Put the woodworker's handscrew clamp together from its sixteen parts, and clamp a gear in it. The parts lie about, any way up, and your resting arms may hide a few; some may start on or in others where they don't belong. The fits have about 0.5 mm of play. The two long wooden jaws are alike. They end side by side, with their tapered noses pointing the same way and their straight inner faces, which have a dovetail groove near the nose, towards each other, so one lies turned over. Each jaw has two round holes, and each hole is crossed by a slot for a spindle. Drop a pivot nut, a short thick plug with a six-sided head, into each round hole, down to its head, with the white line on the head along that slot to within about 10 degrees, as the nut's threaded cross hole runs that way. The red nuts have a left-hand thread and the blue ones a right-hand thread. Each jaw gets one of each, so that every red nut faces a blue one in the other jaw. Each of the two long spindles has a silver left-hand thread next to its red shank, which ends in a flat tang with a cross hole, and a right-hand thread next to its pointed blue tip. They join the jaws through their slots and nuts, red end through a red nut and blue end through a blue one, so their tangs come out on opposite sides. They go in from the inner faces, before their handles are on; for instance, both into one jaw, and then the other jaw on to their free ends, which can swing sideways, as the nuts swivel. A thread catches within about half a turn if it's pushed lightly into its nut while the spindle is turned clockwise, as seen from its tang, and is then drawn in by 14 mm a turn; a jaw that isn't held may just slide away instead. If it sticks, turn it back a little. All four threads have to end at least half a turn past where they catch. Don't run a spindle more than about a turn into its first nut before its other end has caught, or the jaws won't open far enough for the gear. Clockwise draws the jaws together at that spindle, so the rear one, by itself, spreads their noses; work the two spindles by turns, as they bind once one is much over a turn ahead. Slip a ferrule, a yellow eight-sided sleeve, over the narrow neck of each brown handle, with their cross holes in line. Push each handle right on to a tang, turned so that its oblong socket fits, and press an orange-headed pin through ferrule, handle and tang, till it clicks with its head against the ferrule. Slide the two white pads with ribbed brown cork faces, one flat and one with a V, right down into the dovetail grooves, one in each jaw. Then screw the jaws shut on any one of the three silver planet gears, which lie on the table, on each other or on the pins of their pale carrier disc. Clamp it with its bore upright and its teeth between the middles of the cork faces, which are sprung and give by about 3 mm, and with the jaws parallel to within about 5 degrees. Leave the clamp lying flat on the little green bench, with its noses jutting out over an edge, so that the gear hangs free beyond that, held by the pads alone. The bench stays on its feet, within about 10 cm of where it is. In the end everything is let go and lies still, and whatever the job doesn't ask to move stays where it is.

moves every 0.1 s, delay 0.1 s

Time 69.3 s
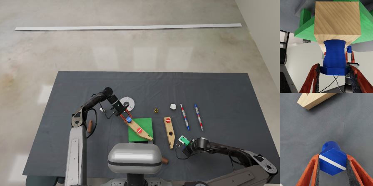C560 R571779303488599512571500571032 L478759348558559444570499571036

R492489512
R492489513501501500490
R493489514
R492489514501501499490
R492490513
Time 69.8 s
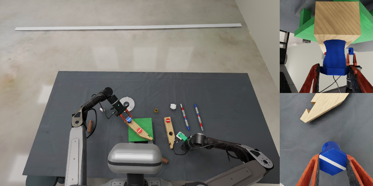C560 R568775308488599512572501569032 L478759348558559444570499571036

R493491511501501500490
R493494511
R493496512501502499490
R491496513501502499490
R490497513500502500490
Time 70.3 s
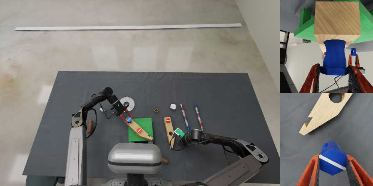C560 R564773314489599512575500567032 L478759348558559444570499571036

R490497513
R491497513501502499490
R491496512
R492497511501501500490
R492499511
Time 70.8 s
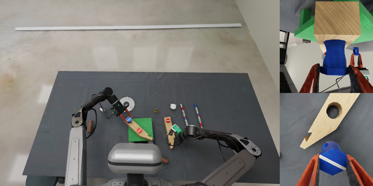C560 R559773319490599513577500564032 L478759348558559444570499571036

R492501511500502499490
R492501511
R492501511
R493501510
R494501508501501500490
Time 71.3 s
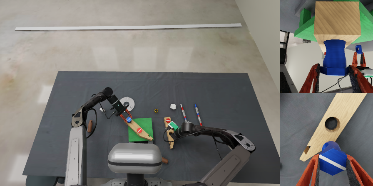C560 R556775325491599513578499562032 L478759348558559444570499571036

R495501507
R496501506
R496501507
R497501506500501500490
R498500504
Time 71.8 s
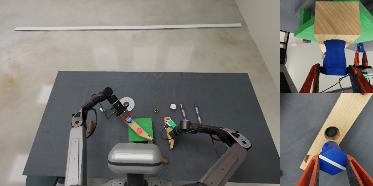C560 R553776328491599513579499561032 L478759348558559444570499571036

R499500503
R498500503
R498500503
R498500503
R499500503
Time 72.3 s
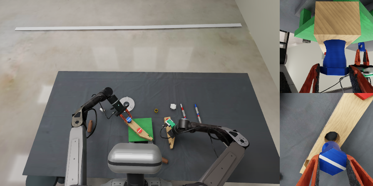C560 R552777330491599513579499561032 L478759348558559444570499571036

R499500503
R499500503
R499499503
R500499503
R500499503501501499490
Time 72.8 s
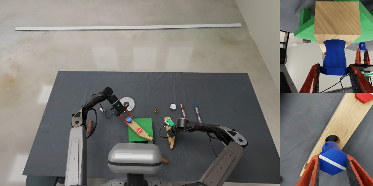C560 R551778331491599512579499561032 L478759348558559444570499571036

R500499503
R499499502
R500499502
R501499502
R501499502
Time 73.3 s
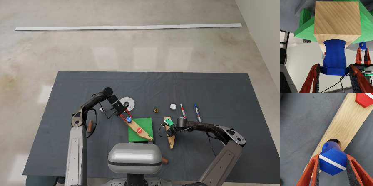C560 R550778332491599513580499560032 L478759348558559444570499571036

R501499502
R501499503
R501499503
R501499502
R501499500
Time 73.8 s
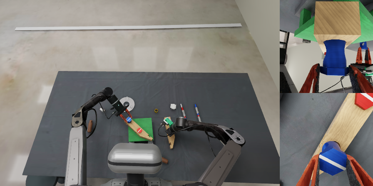C560 R549779333491599513580499560032 L478759348558559444570499571036

R502498500
R502498500
R502498500
R503498501
R503498501
R502498501
R502498501
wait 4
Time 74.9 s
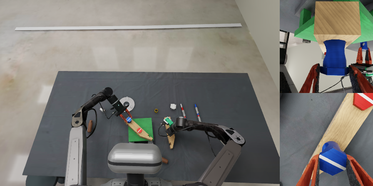C560 R549778333492599513580498560032 L478759348558559444570499571036

hold
R501501500 L500503500
R502503499499500501490 L499505500
R503504499 L499507500499500499490
R503504499 L499507500
R502504498499500501490 L499506500
R501505499 L499504501500499500490
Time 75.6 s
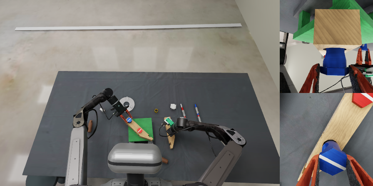C560 R551779333492599513580499560032 L478762348559558443570499572036

R501505499499500501490 L499504501
R501504499 L498505500
R501503499 L498504500
R501503500500500501490 L498504500
R501504499 L498504501
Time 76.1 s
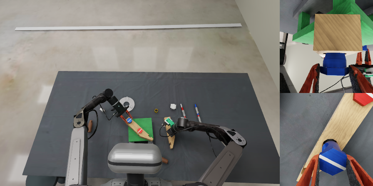C560 R551780332491599513579500561032 L478763348559557443569499572036

R501503499 L498504501500499500490
R500502500 L498504501
R499502500 L497504501
R499502500 L497504501
R499502500 L497503501
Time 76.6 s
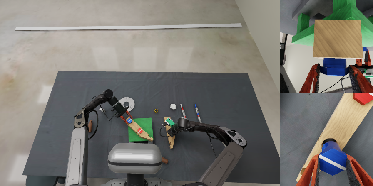C560 R551780332490599513580500561032 L478765348560557444569499572036

L497503502
L497503501500500500490
L497503501
L497503502
L497502501
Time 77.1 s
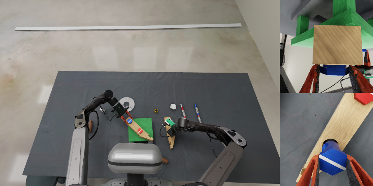C560 R551781332490599512579500561032 L478766348560556443569499573036

L497501502
L497501502
L497501501
L497501501
L497501502
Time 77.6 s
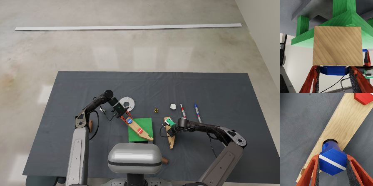C560 R551781332490599512579500561032 L478767348560556443569499572036

L496501502
L497501501
L498500501
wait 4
R499501500 L499500500499500500514
R498503500 L499500500499500500514
R498504500 L499500500500500500512
R498504500
R498504500 L497497503
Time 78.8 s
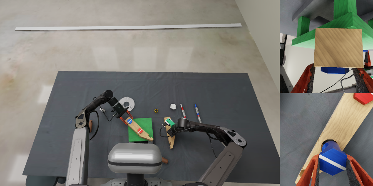C560 R552781333490599513580500560032 L478767348560556443569500573049

R498503500 L492494507
R499503499 L491491510
R499502500 L493490510
R499502500 L493493508502501500500
L491495507504503501500
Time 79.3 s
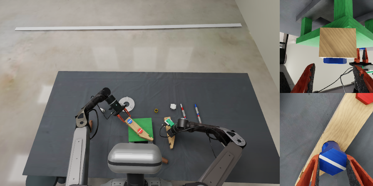C560 R551783332490599513580500560032 L474764351560556443569499573049

L488496507505503501500
L493497506504502501500
L491500505506504501500
L488502505509506502500
L487501505509506502500
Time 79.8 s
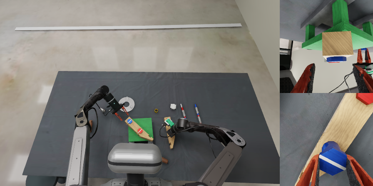C560 R551783332490599513580500560032 L469764354556562445573494568049

L486501505510507502500
L485503506511507502500
L486502505510506502500
L485502505510506502500
L484502505511507502500
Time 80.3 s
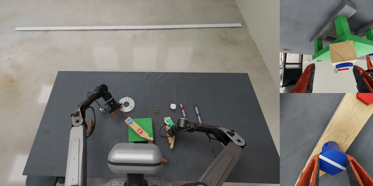C560 R551783332490599513580500560032 L463765356548573451581485557049

L485502506511506502500
L485502506510506502500
L485502505510506502500
L486502505510506501500
L485502505511507501500
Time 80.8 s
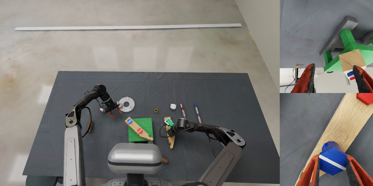C560 R551783332490599513580500560032 L456767359540582459588479543049

L484502505511507502500
L485501505510506502500
L485501505510506502500
L485502505511507502500
L486502505511507502500
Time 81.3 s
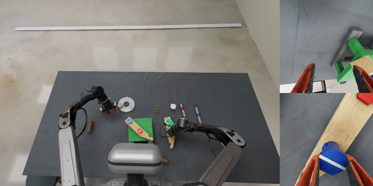C560 R551783332490599513580500561032 L449769361533590471593475528049

L486502505510506501500
L485502505510506501500
L485501505510506502500
L485502505511506502500
L486503505511507502500
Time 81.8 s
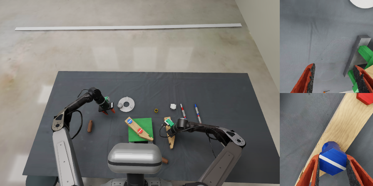C560 R551783332490599513580500561032 L442770364528595484596474512049

L485503503510507502500
L485504503510506501500
L485503504510507501500
L485504503510506502500
L486505502510506502500
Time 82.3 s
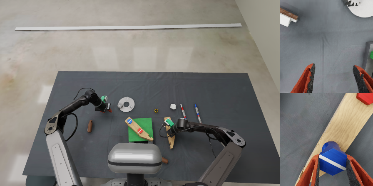C560 R551783332490599513580500561032 L435771367524597499597476495049

L485505502510507502500
L485504502509506502500
L485504502509506501500
L486505503510507501500
L485505502509506502500
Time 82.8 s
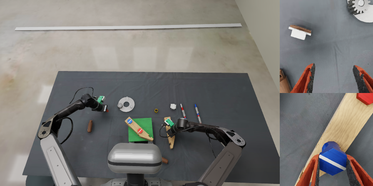C560 R551783332490599513580500561032 L429772370522597514596481479049

L487505501509506502500
L488504502509506501500
L489504501507505501500
L489503501506504501500
L492503501506504501500
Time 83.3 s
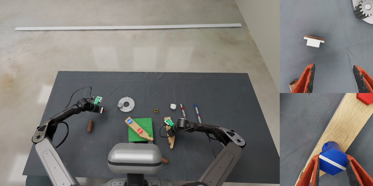C560 R551783332490599513580500561032 L423774372522594526594488467049

L492504500505504501500
L493503500505504501500
L493503500505503500500
L494503500504503500500
L494503499503502501500
